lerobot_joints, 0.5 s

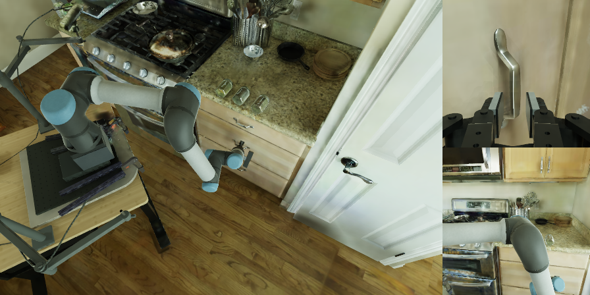R joints -217 3 70 -164 -44 17, 702 -146 -296, 45 56 -70, -62 -36 -69, 20. Camera 230 -829 1017, 24 48 -84, 88 -47 -1
{"j1.pos": -217.4, "j2.pos": 2.9, "j3.pos": 69.8, "j4.pos": -164.2, "j5.pos": -44.0, "j6.pos": 17.2, "grip.pos": 24}

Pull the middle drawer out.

{"j1.pos": -215.5, "j2.pos": 6.4, "j3.pos": 65.2, "j4.pos": -165.1, "j5.pos": -44.1, "j6.pos": 19.9, "grip.pos": 24}
